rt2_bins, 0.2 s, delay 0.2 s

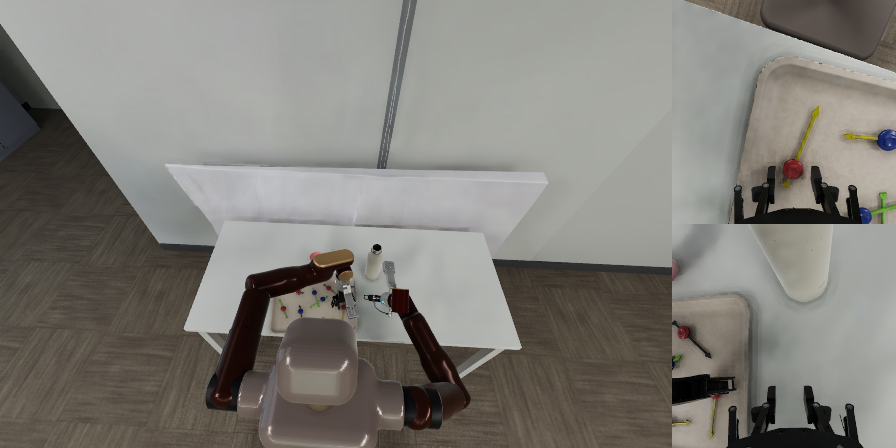R 435 -172 79, 44 24 -86, 11 -97 -21, 29. L 417 -42 26, -14 -5 -99, -33 94 0, 37. Camera -118 -35 1232, 63 4 -77, 7 -100 1

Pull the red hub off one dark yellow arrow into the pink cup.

0 128 128 128 128 128 128 147 128 128 126 128 128 128 116
